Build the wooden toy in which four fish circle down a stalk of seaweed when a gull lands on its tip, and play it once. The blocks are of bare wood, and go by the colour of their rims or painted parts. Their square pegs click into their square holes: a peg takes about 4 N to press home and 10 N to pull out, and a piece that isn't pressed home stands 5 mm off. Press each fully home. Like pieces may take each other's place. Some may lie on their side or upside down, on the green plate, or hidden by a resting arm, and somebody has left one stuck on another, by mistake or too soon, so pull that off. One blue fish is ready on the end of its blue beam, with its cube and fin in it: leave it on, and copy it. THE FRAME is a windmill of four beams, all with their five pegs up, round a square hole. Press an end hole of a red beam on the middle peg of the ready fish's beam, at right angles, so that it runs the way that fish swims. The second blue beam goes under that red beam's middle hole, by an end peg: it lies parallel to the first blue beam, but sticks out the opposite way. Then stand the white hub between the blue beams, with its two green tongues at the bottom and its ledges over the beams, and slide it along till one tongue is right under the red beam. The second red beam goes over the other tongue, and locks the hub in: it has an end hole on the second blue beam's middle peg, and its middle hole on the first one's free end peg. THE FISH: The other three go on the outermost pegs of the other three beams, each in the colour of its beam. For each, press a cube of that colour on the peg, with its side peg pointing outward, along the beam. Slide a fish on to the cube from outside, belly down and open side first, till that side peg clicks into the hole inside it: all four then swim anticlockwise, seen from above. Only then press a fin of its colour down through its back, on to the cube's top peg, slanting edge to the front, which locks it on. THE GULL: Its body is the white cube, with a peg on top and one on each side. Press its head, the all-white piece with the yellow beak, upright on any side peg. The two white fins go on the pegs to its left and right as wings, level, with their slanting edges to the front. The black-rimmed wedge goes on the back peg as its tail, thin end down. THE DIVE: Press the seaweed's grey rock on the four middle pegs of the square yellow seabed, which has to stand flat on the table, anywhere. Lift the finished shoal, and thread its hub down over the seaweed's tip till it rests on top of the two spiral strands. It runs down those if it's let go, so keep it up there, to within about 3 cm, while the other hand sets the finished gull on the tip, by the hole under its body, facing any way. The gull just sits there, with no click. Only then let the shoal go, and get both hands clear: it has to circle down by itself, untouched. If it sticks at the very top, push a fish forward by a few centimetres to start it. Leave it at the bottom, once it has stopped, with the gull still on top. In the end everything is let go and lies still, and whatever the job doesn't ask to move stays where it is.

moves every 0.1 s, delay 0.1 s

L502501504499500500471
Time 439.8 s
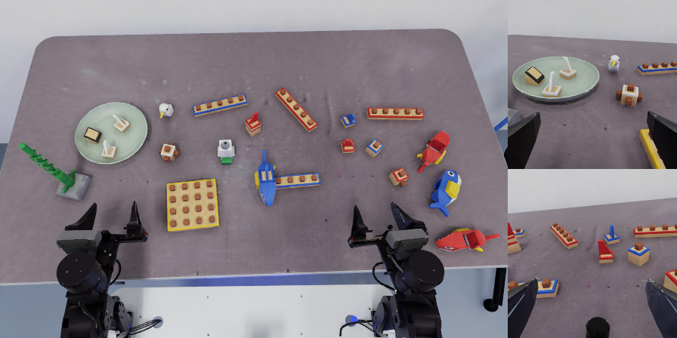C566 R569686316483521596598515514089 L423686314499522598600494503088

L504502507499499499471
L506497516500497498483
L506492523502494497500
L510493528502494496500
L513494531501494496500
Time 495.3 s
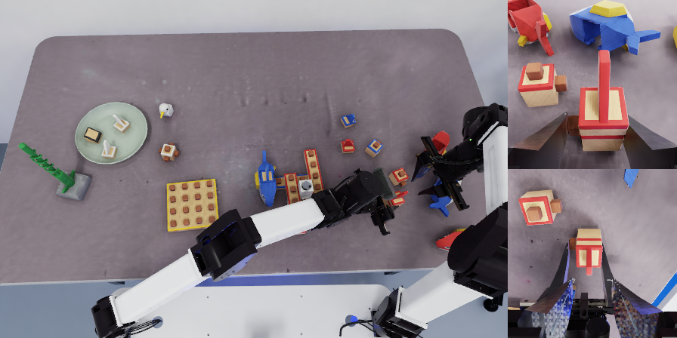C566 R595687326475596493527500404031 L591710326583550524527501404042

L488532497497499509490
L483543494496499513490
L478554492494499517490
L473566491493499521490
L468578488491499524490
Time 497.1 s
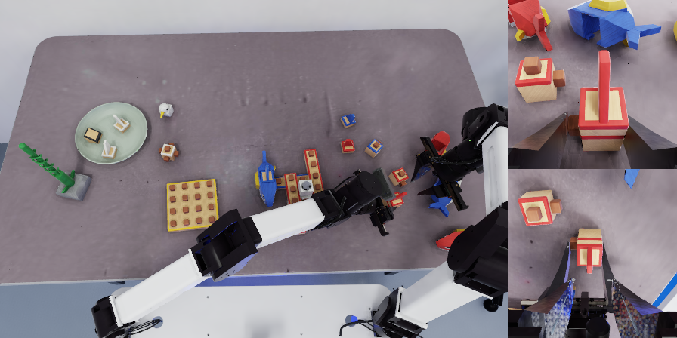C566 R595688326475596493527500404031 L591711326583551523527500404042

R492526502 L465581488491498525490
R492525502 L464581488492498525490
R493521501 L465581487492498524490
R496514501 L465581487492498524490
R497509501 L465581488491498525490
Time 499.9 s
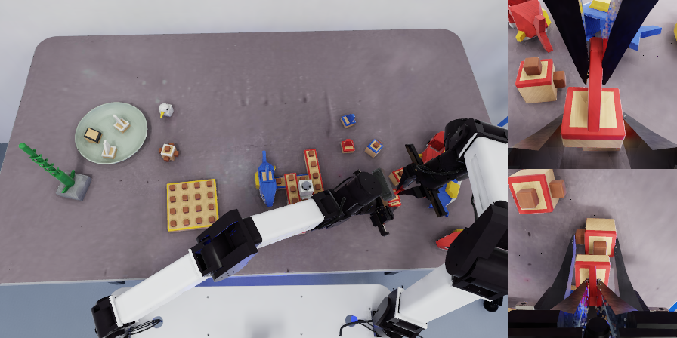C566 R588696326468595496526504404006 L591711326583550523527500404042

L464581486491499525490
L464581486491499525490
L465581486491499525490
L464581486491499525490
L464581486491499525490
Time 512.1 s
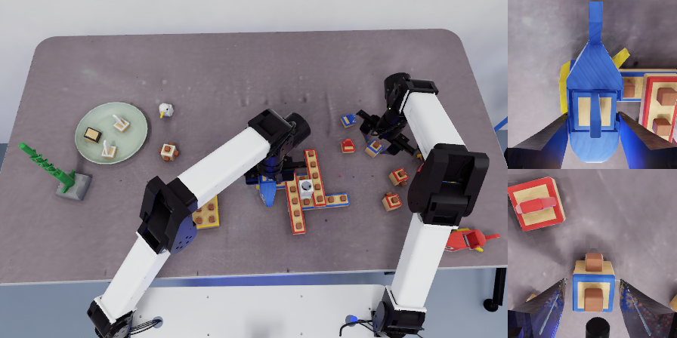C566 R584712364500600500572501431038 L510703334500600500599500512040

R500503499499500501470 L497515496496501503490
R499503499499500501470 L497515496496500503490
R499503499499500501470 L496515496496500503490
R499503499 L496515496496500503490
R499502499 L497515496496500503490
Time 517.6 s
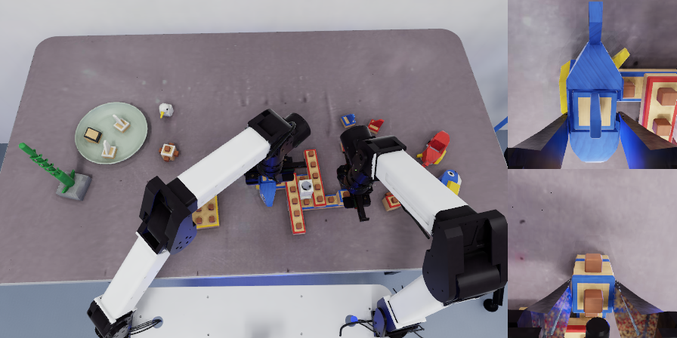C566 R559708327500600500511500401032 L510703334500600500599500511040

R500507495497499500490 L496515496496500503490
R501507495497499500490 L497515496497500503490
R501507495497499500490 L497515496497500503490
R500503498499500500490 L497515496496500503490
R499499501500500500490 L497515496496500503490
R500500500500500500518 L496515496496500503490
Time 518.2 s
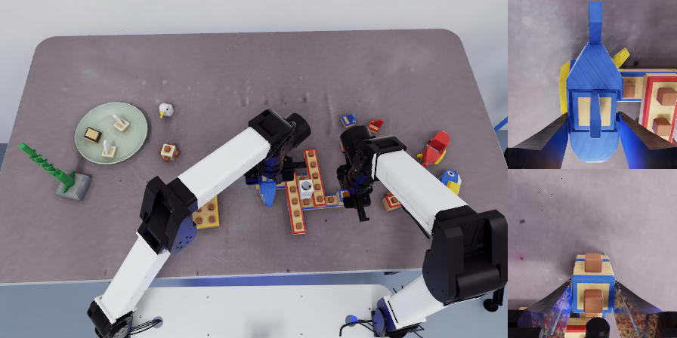C566 R559708327500600500511500401032 L510703334500600499599500511040

R500500500500500500518 L497515496497500503490
R500500500500500500515 L497515496497500503490
L497515496496500503490
L496515496496500503490
L496515496496500503490
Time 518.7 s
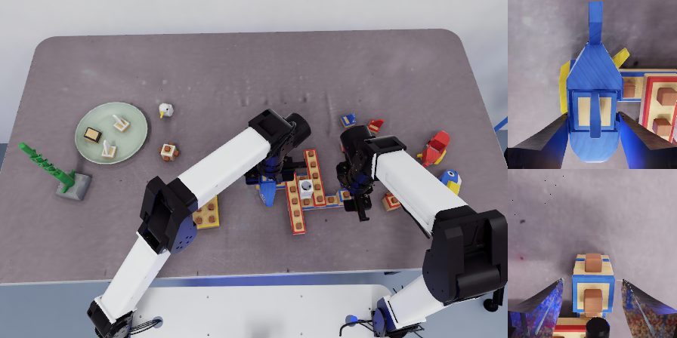C566 R559708327500600500511500401048 L510703334500600499599500511040

L497515496497500503490
L497515496497500503490
L496515496496500503490
L497515496496500503490
L497515496496500503490
L496515496496500503490
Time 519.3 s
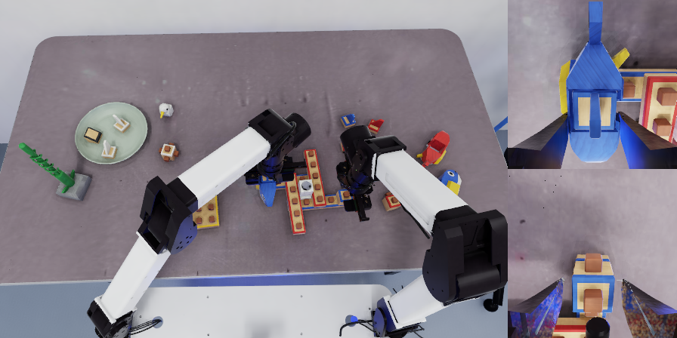C566 R559708327500600500511500401048 L510703334500600499599500511040

R500495498 L496515496497500503490
R501490497499499500500 L497515496497500503490
R506479497497497501500 L497515496496500503490
R511472497496495503500 L497515496496500503490
R532478497495492508520 L496515496496500503490
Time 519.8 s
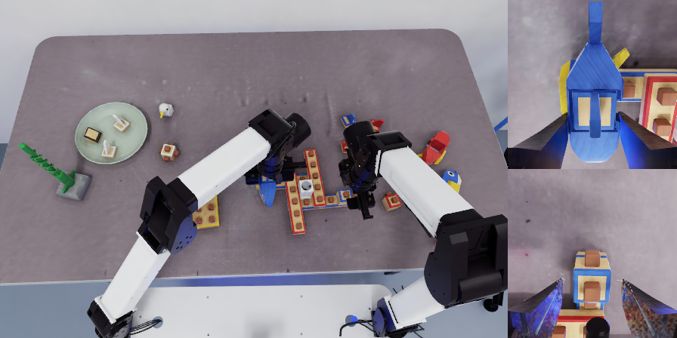C566 R560702327499600499512499401048 L510703334500600500599500511040

R549489497494488512520 L497515496497500503490
R563499497496488515512 L497515496497500503490
R565504499498487517500 L496515496496500503490
R550505499500491514500 L496515496496500503490
R533504500501494510500 L497515496496500503490
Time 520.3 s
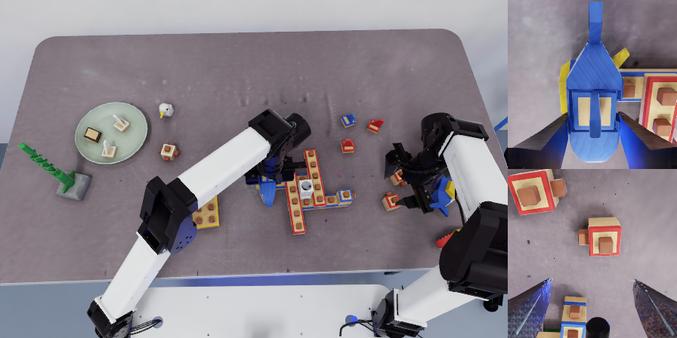C566 R588699327482598493522497403067 L510703334500600500599500511040

R512502501501496506500 L496515496496500503490
R502501501501497504500 L496515496496500503490
R497501500 L497515496497500503490
R497501500 L496515496497500503490
R498501501 L496515496496500503490
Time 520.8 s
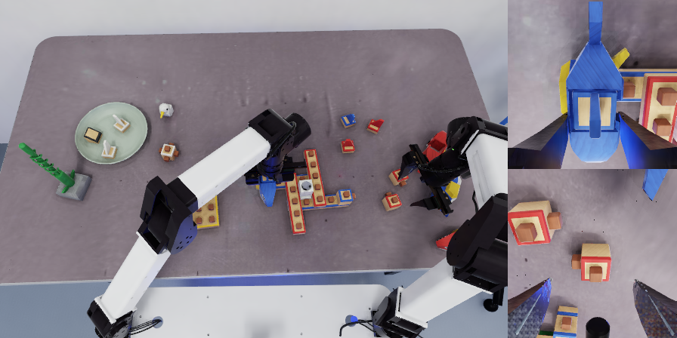C566 R594699327476597493527500404067 L510703334500600500599500511040

R498501501 L497515496496500503490
L497515496496500503490
L496515496496500503490
L496515496496500503490
L497515496496500503490
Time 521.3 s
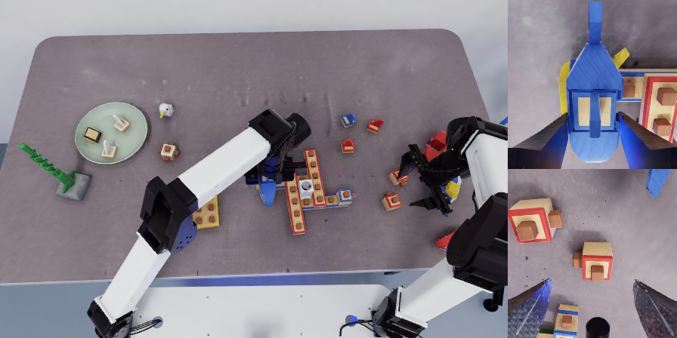C566 R593699327474596493527501404067 L510703334500600500599501511040

R499505501 L497515496496500503490
R498510502501501499500 L496515496497500502490
R496520501 L496515496497500502490
R493527501 L497515496496500503490
R494526501 L497515496496500503490
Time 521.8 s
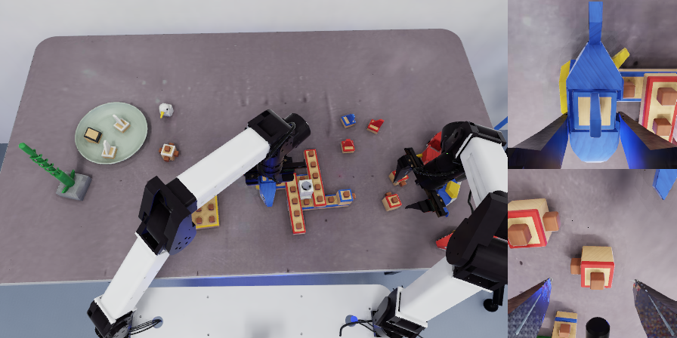C566 R592705327474596493527501404067 L510703333500600500599500511040

R495522501500501500500 L496515496496500503490
R497515501 L497515496496500503490
R497510501 L497515496496500503490
R499504501501500500460 L496515496496500503490
R499502501500500500460 L496515496496500503490
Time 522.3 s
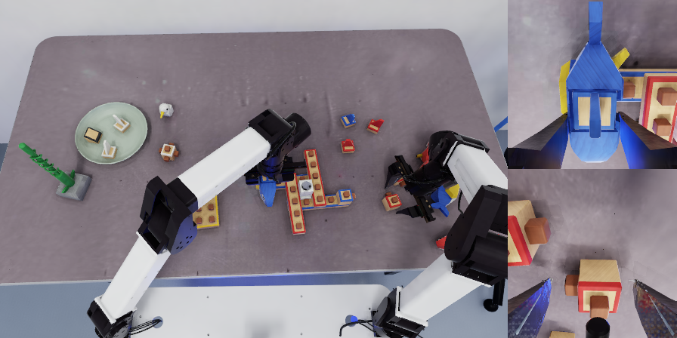C566 R590712326474596493527500404061 L510703334500600500599500511040

R500501500500500500460 L497515496496500503490
R500501500500501499460 L496515496496500503490
R500501500500501499460 L496515496497500503490
R500501501500500499460 L497515496497500502490
L497515496496500503490
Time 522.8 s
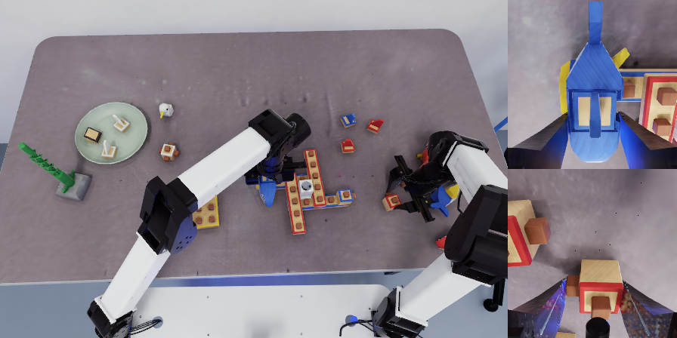C566 R590712326474596493527500404043 L510703334500600500599500511040

L497515496496500503490
L496515496496500503490
L497515496496500503490
L497515496496500503490
R500495499 L496515496496500503490
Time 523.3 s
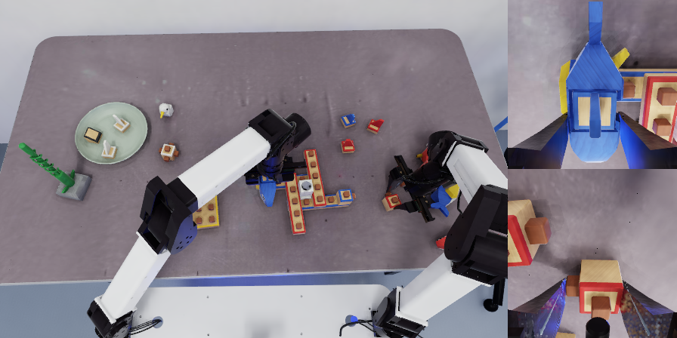C566 R590713326474596493527500404043 L510703334500600499599501511040

R499490498499501500490 L497515496497500502490
R494480507499503500490 L497515496497500502490
R488472515499504500490 L496515496496500503490
R473473531500505499490 L497515496496500503490
R461478540499507500490 L497515496496500503490
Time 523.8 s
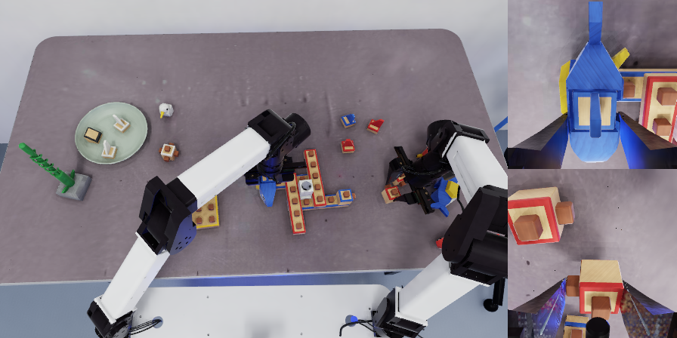C566 R587705331475597494525500403043 L510703334500600500599500511040

R449483544498508500490 L496515496496500503490
R444484542498509500490 L496515496496500503490
R438485536498509501490 L497515496496500503490
R436485530498509502490 L497515496496500503490
R438489522498508502490 L496515496496500503490
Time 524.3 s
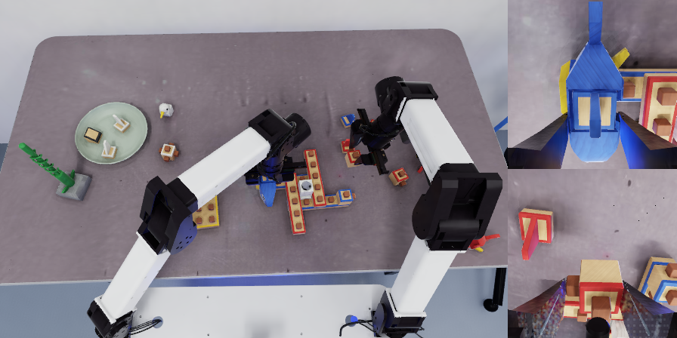C566 R561697352475597497517501401043 L510703334500600500599500511040

R440492518498506502490 L497515496496500503490
R458503511498504501490 L496515496497500503490
R474512505499503501490 L496515496497500503490
R492514502 L496515496496500503490
R499512502 L497515496496500503490
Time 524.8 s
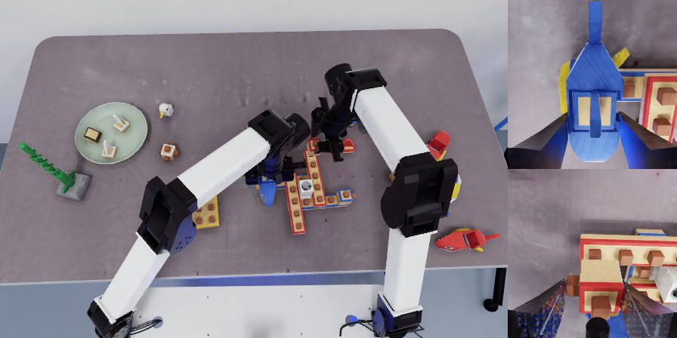C566 R539698358474596497512500401043 L510703333500600500599500511040

R501506501 L497515496496500503490
R501502501 L496515496496500503490
L497515496496500503490
L497515496496500503490
L496515496497500503490
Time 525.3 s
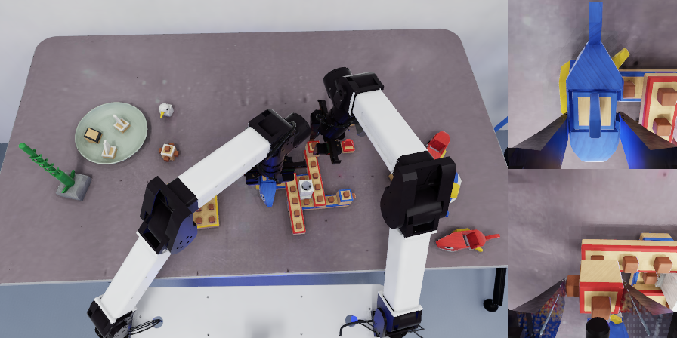C566 R539700358473596497511500401043 L510703334499600499599501511040

L496515496497500502490
L497515496496500503490
L497515496496500503490
L497515496496500503490
L497515496496500503490
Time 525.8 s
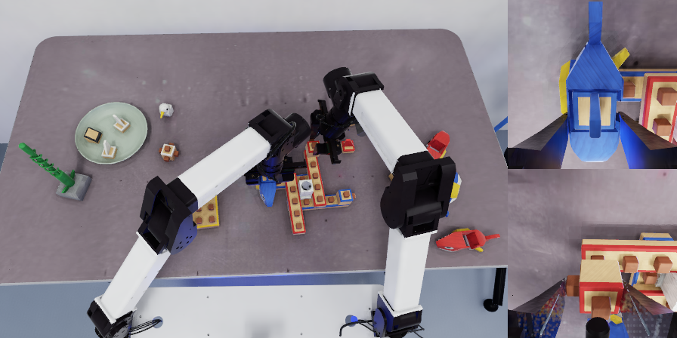C566 R539700358473596497511500401043 L510703334500600500599500511040

L496515496496500503490
L497515496497500503490
L497515496497500503490
R500501500 L496515496496500503490
R500502500 L496515496496500503490
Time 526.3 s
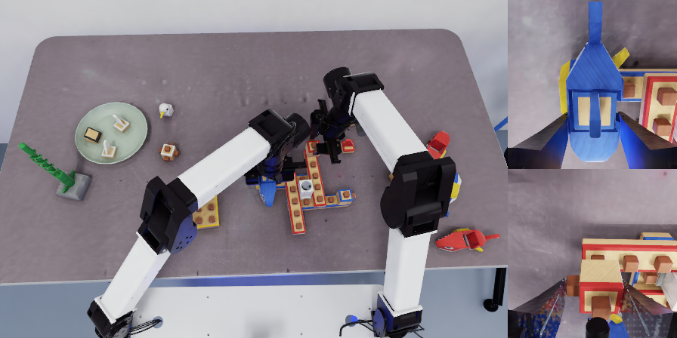C566 R539700358473596497511500401043 L510703333500600500599500511040

R500504500 L496515496496500503490
R500506500 L497515496496500503490
R501507500 L497515496496500503490
R500508499 L496515496497500503490
R500508499499499499490 L496515496497500502490
R500508500 L497515496496500503490
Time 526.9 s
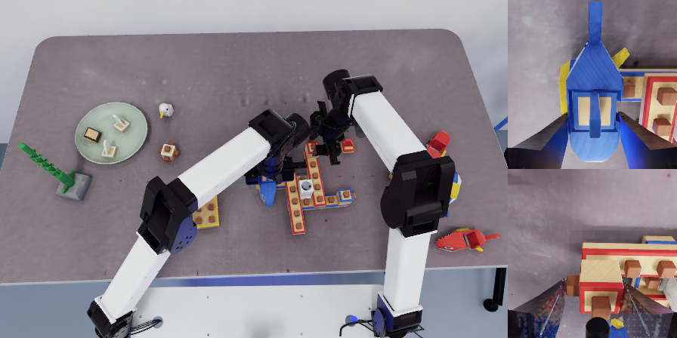C566 R539702358473596498511500401043 L510703333500600500599500511040

R503510499499500498490 L497515496496500503490
R505511499499500497490 L496515496496500503490
R507512498498500495490 L497515496496500503490
R508514497497499494490 L497515496496500503490
R509515497497500494490 L496515496496500503490
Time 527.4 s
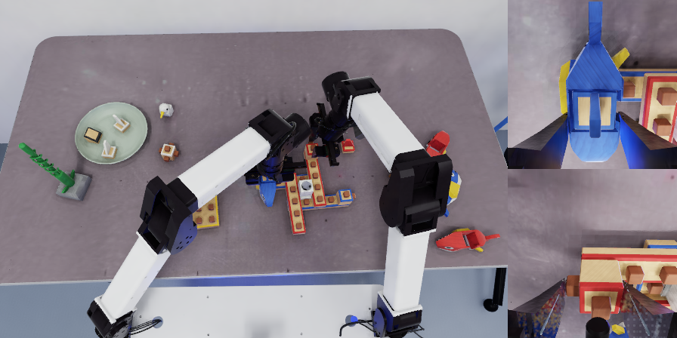C566 R539704358474596497511499401043 L510703334500600500599501511040

R510514497498500494490 L496515496497500502490
R509513497498500494490 L497515496497500502490
R509513496498499494490 L497515496496500503490
R509513496498500494490 L497515496496500503490
R510513497498500494490 L497515496496500503490
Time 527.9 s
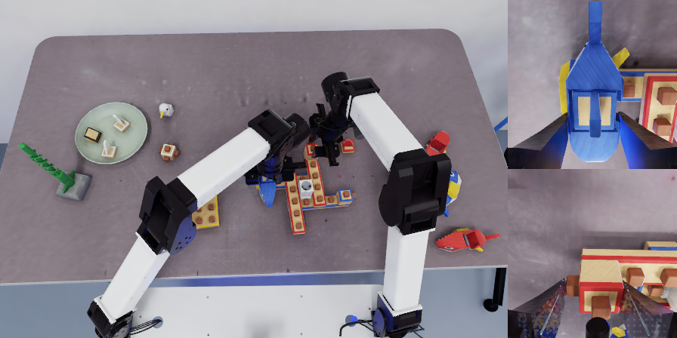C566 R539705358474596496511499401043 L510703333500600500599500511040

R510513497498500494490 L497515496496500503490
R509513496498499494490 L497515496496500503490
R509513496498499494490 L496515496496500503490
R509513496497500494490 L497515496496500503490
R504505498499500498490 L497515496496500503490
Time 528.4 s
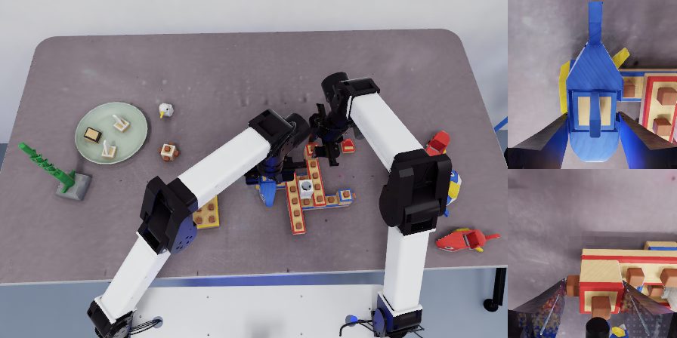C566 R539705358474596497511500401043 L510703333500600500599501511040

R498498501500500501490 L496515496496500503490
R498498500500499501514 L496515496497500502490
R499500500500499500510 L497515496497500502490
R500500500500500500508 L497515496496500503490
L497515496496500503490
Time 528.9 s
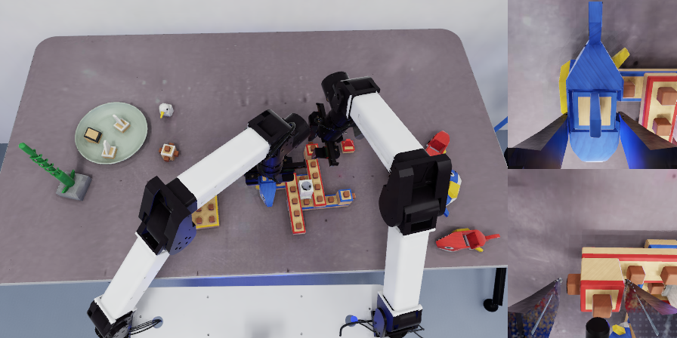C566 R539704358473596497511499401052 L510703333500600500599500511040

L496515496496500503490
L497515496496500503490
L497515496496500503490
L497515496496500503490
L497515496497500503490
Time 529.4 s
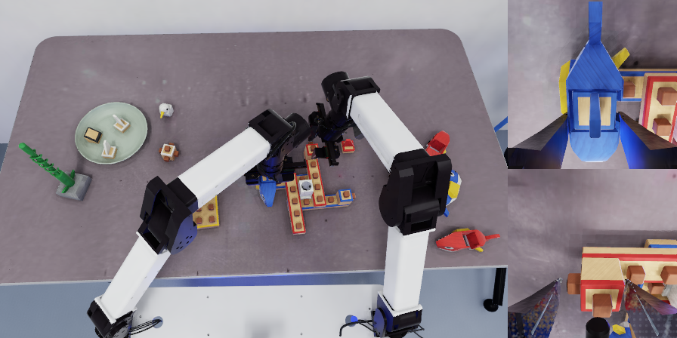C566 R539704358473596497511500401052 L510703333500600499599501511040

L496515496497500503490
L496515496496500503490
L497515496496500503490
L497515496496500503490
L496515496496500503490
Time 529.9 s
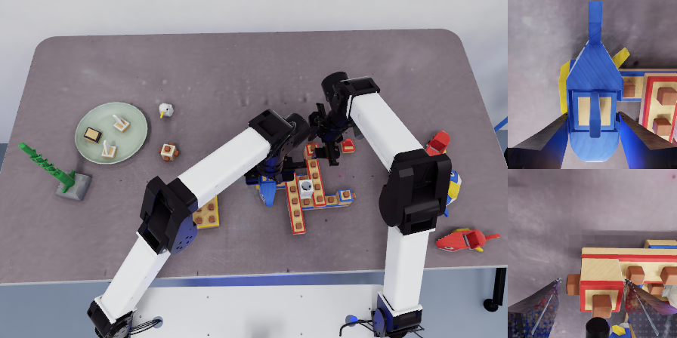C566 R539704358473596497511499401052 L510703333500600500599500511040

L496515496496500503490
R502495500 L497515496497500502490
R504489499500499500500 L497515496497500503490
R511479498503493500500 L497515496496500503490
R517471498506488500500 L496515496496500503490
R532475495514474500505 L496515496496500503490
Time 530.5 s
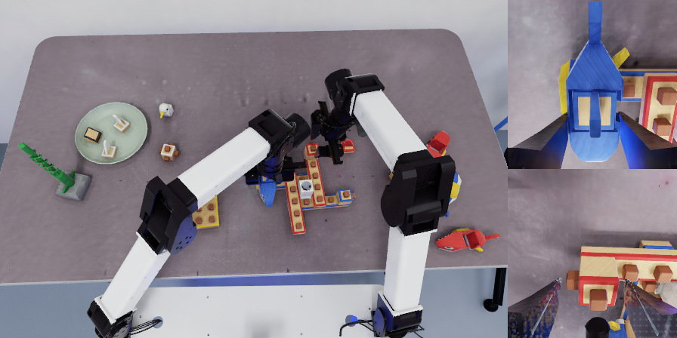C566 R541700358473596497515501401052 L510703333500600500599500511040

R543485490521462499505 L497515496496500503490
R553496486526452496500 L496515496496500503490
R556500486529447494500 L497515496496500503490
R556502485529445490500 L497515496496500503490
R556502486529445487500 L496515496496500503490
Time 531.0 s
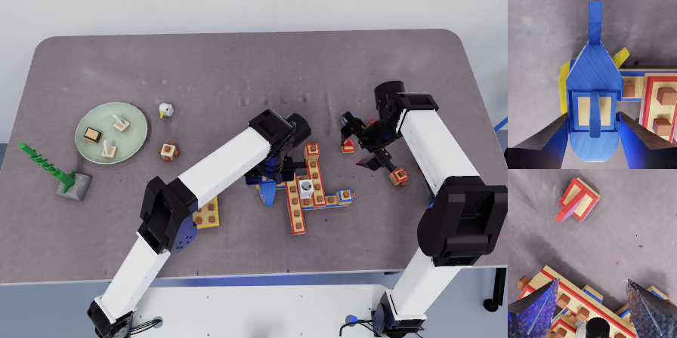C566 R564697350474596511568526432056 L510703333499600499599501511040

R555502486528445484500 L496515496497500502490
R554501486527446482500 L497515496497500502490
R552501487524448480500 L497515497496500503490
R550500487522451478500 L497515497496500503490
R536499491517464483500 L496515496496500503490
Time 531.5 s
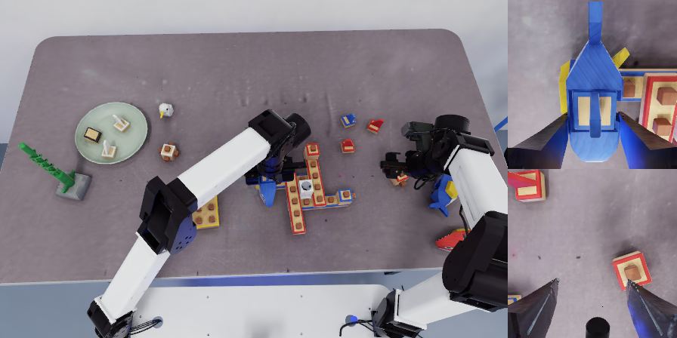C566 R591700341483594528598515509056 L510703333500600500599500511040

R523497495512476489500 L496515496496500503490
R508496501507487496500 L497515496496500503490
R500495503505493499500 L497515496496500503490
R497495504504497501500 L496515496497500503490
R497495504503498501500 L497515496497500502490
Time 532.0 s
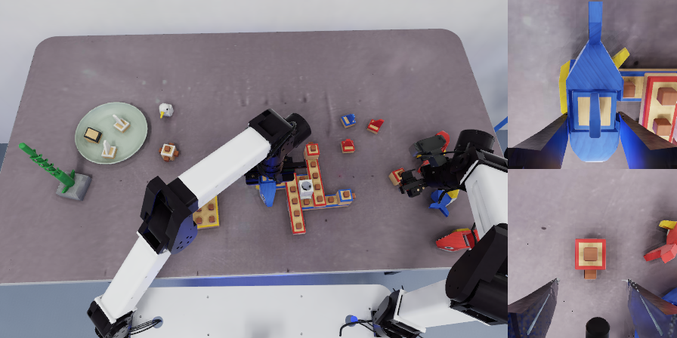C566 R600701337487593533593500536056 L510703333500600499599501511040

R496495505503499502500 L497515496496500503490
R496495505503499502500 L497515497496500503490
R497496504503499501500 L496515496496500503490
R499497503 L496515496497500503490
L496515496496500503490
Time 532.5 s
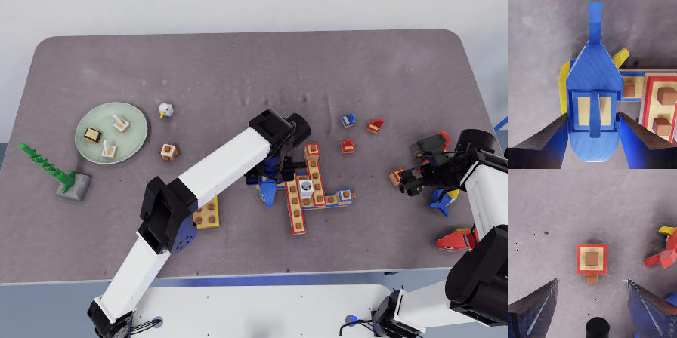C566 R600700338486592536593500537056 L510703333500600500599500511040

L497515496496500503490
L497515496496500503490
L497515496496500503490
L496515496497500503490
R500504503 L496515496497500502490
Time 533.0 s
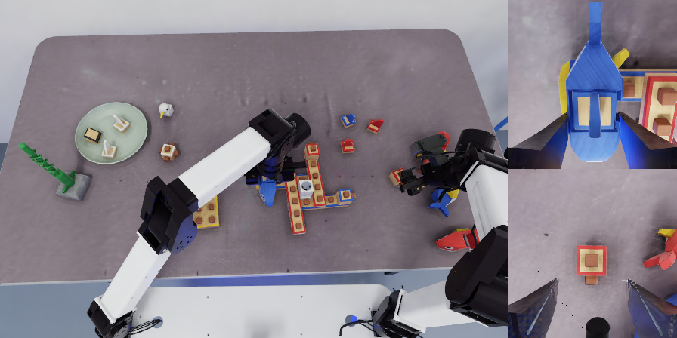C566 R600700339486592536593500537056 L510703333500600499599501511040

R499509506 L497515496496500503490
R497519509 L497515497496500503490
R496526511 L497515497496500503490
R497526509 L497515496497500503490
R498522508 L496515496497500503490
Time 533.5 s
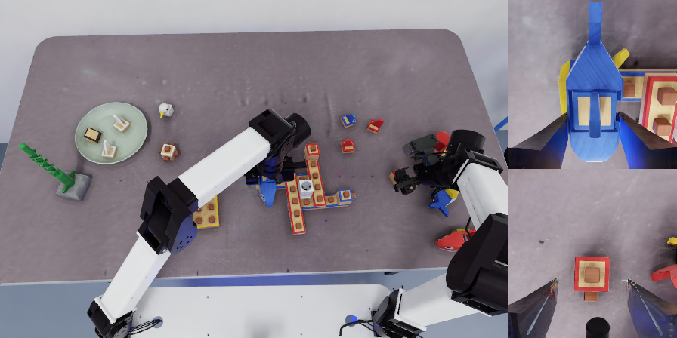C566 R598707342485592536592500538056 L510703333500600499599501511040

R499516505 L496515496496500503490
R499511503499500500500 L497515496496500503490
R500506501499500500460 L497515496496500503490
R500504500499500500460 L496515496496500503490
R500502500500501500460 L497515496497500503490
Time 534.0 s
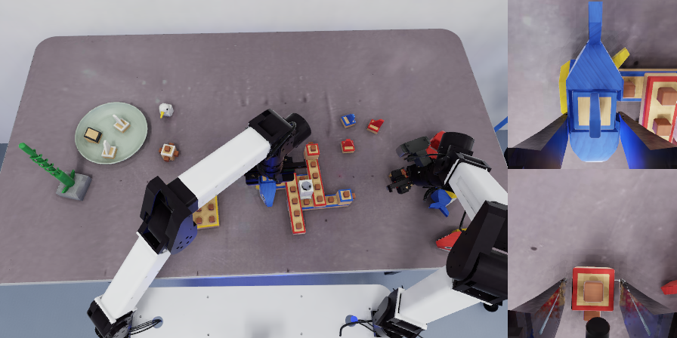C566 R597712344485592536592500538038 L510703333500600499599501511040

R500502499499501500470 L497515496497500502490
R500502499499500500470 L496515496496500503490
R500502499499500500470 L497515497496500503490
R500502499 L497515496496500503490
L496515496496500503490
